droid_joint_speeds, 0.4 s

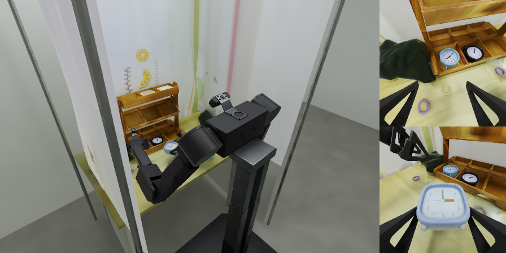R joints -16 18 49 -94 -26 -15 28, 558 -4 114, 75 50 -44, 54 -84 -4, 89. L joints 28 -14 -13 75 22 -14 -52, 698 181 140, 68 -30 -66, -39 -92 2, 97. Torso joints 40. Base. Camera -352 649 1045, 63 -54 -56, -65 -76 0

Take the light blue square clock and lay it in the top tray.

[-0.31, 0.37, -0.02, -0.03, -0.48, 0.80, -0.04, 0.30, 0.12, -0.15, -0.11, 0.09, 0.44, -0.57, -0.30, 0.02, 0.000, 0.000, 0.000, 0.000]
